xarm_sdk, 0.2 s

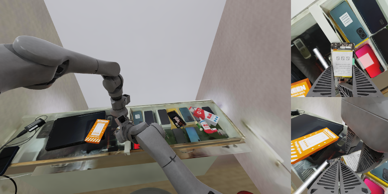R 502 199 25, 55 48 -68, 67 -75 1, 0. L 548 176 21, 0 0 -100, -44 -90 0, 56. Base. Camera 47 24 640, 80 0 -61, -1 -100 -1
right.set_servo_cartesian([501.6, 198.7, 24.9, 179.3, -47.0, 42.4])
right.set_gripper_position(0)
left.set_servo_cartesian([547.5, 175.8, 21.3, 179.9, -0.1, -26.4])
left.set_gripper_position(399)
base.move(0.0, 0.0, 0.0)

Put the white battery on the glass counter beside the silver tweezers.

right.set_servo_cartesian([498.8, 196.6, 20.0, 179.7, -46.2, 41.9])
left.set_servo_cartesian([547.5, 175.7, 21.3, 180.0, -0.2, -26.5])
left.set_gripper_position(369)
